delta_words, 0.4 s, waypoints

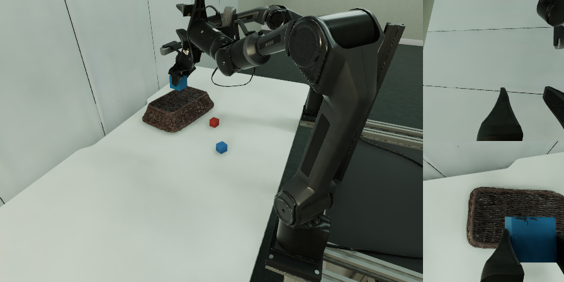R -126 420 975, -36 90 23, 52 -1 85, 50. L -76 151 734, -56 -17 81, -10 99 14, 56. Camera 588, 0 59 81, 100 0 0

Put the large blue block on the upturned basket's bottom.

R left 5 down 32 away 28 cw 3 tipright 1 close 42 L right 0 tipaway 0 open 1
